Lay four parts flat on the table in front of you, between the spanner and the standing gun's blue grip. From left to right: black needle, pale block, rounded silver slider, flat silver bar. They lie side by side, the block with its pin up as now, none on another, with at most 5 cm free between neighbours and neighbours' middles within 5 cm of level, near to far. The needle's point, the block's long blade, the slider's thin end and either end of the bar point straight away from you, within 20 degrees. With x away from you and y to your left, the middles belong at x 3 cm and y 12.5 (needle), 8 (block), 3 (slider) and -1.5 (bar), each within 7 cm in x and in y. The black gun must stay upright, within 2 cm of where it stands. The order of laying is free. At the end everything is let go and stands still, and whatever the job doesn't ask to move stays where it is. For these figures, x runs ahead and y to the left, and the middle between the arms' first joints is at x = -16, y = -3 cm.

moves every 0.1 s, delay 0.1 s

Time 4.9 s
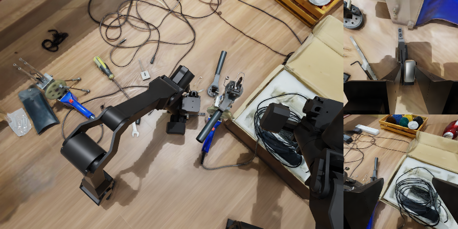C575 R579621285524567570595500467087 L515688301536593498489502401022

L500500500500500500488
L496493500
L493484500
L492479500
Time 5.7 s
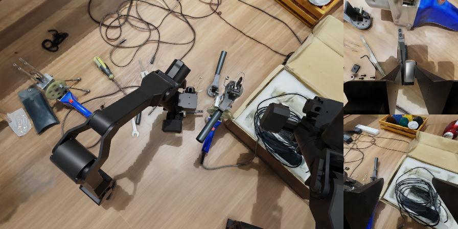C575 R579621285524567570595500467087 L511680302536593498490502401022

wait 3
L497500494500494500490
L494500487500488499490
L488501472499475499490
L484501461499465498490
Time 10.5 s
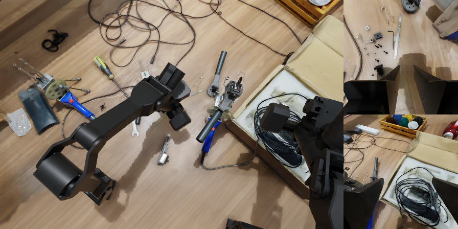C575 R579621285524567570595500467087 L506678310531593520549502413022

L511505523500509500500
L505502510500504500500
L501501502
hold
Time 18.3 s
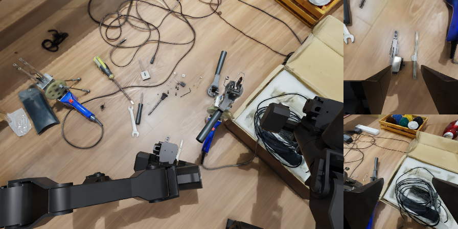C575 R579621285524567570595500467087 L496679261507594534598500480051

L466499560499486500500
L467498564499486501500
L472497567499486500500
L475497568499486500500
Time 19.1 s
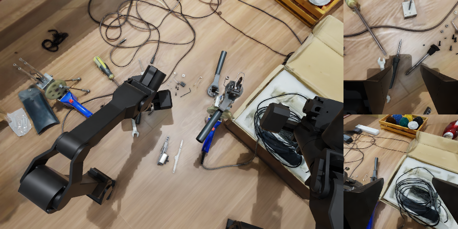C575 R579621285524567570595500467087 L475678312495596528598500518050

L496497563498487499500
L499497556499489499500
L501498538499493499500
L501499523500496500500
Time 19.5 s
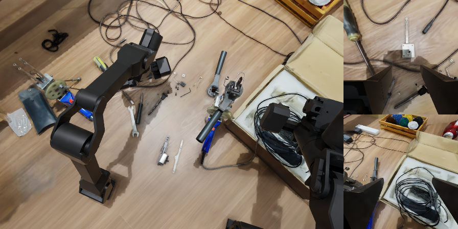C575 R579621285524567570595500467087 L474678335491597525594500534050

L501499509
L501499503
L500498501
hold
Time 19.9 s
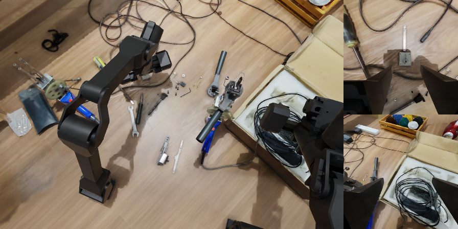C575 R579621285524567570595500467087 L474678339490597524593500536050

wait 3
L500503501
L499507502
L499514504
L498519506
L499521506
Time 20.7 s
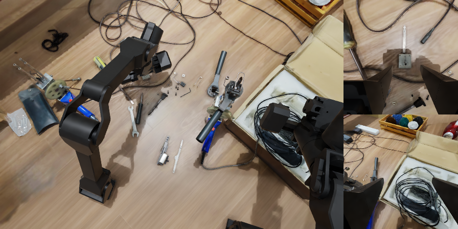C575 R579621285524567570595500467087 L474681340490596525593500537050

L498521506
L498516505
L499512503
L500506501
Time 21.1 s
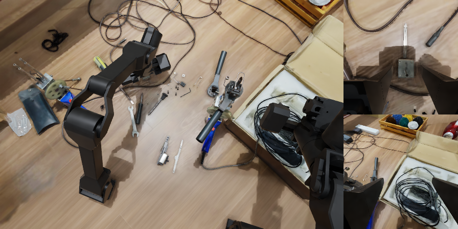C575 R579621285524567570595500467087 L473688342490596525593500537050

L500502500
L500500500500500500463
L500500500500500500463
L500500499499500500478
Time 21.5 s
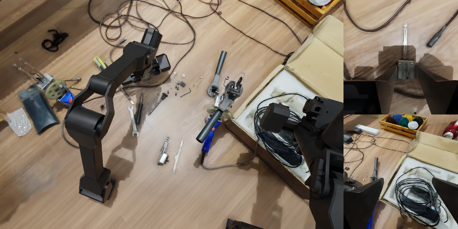C575 R579621285524567570595500467087 L473689342490596524593500537030

L500500500500500500488
L500500500500500500488
L500500500500500500488
L501491497
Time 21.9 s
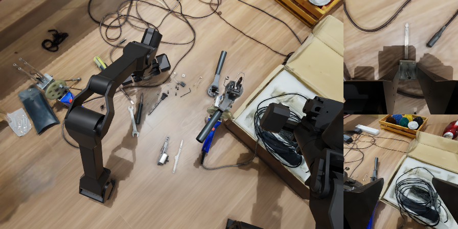C575 R579621285524567570595500467087 L473689342490597524593500537026

L502482494
L503475494
L502475494
L500485497
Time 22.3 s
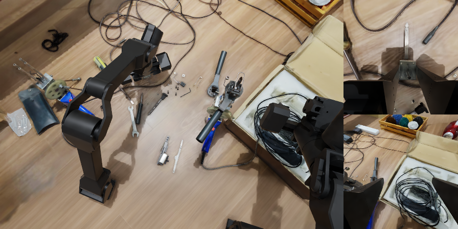C575 R579621285524567570595500467087 L474683340490597524593500536026

L500494500
hold
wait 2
L503499492500502500490
L507500483500504500490
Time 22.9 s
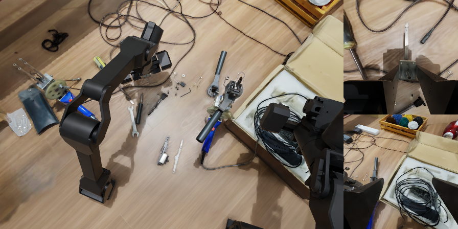C575 R579621285524567570595500467087 L474680339490597524593500536025

L512500466500509500490
L515500452500513500490
L514501438500516500490
L512502431500518500490
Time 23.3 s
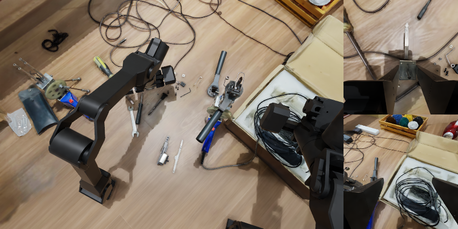C575 R579621285524567570595500467087 L479680324494597525597500523025

L507502429500518500490
L504503429500518500490
L501504428500518500490
L498504428500518500490
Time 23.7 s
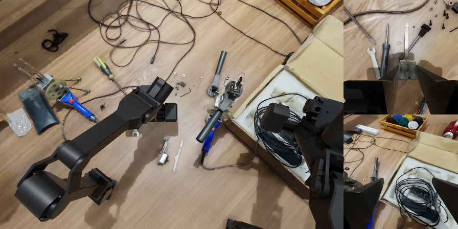C575 R579621285524567570595500467087 L481680296500597526600500498025

L496507432500517499490
L495510437500516499490
L496513451500513500490
L496514463500509500490
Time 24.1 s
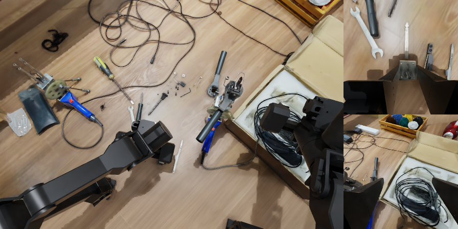C575 R579621285524567570595500467087 L480683270507597525597499475025

L498514482500504500490
L499514494
L501511500
L500509500
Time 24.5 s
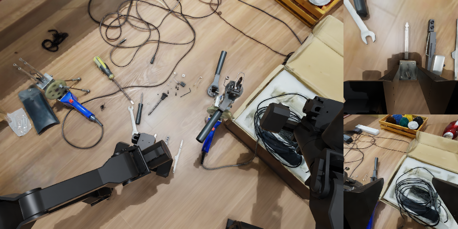C575 R579621285524567570595500467087 L479688264509597525595499470025

L500506500
L500503500
hold
hold
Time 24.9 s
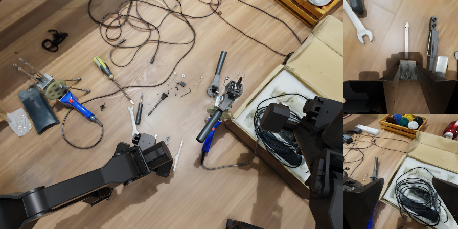C575 R579621285524567570595500467087 L479689264509596525595499469025

L499502499
L499501499
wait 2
L499501500500500500515
L499501500500500500515
L499501499500500500512
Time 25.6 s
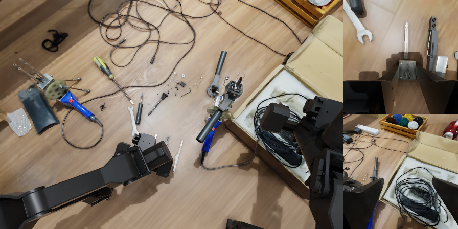C575 R579621285524567570595500467087 L479690264509596525595499469035

hold
hold
hold
L500494500
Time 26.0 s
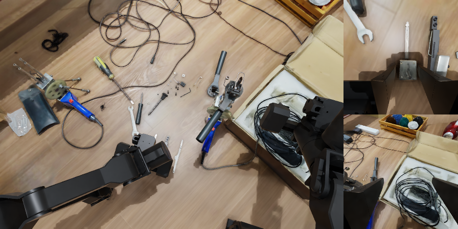C575 R579621285524567570595500467087 L479690264509596525595499469040

L500489500
L501479503
L501473505500501500500
L503475520498504501484
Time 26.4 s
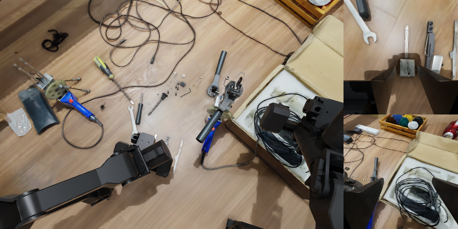C575 R579621285524567570595500467087 L479684264508597525595499470040

L506480534497507502484
L509488551495510503500
L512494561493512504505
L512497568492513505500
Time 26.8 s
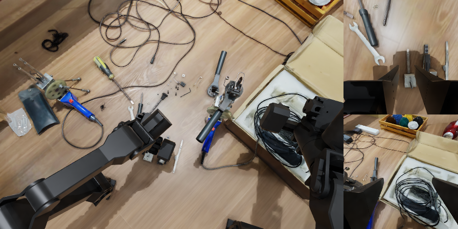C575 R579621285524567570595500467087 L481678279507598517592501460025

L513498570493514505500
L511500565493512505500
L511502558494511505500
L508502541496508504500
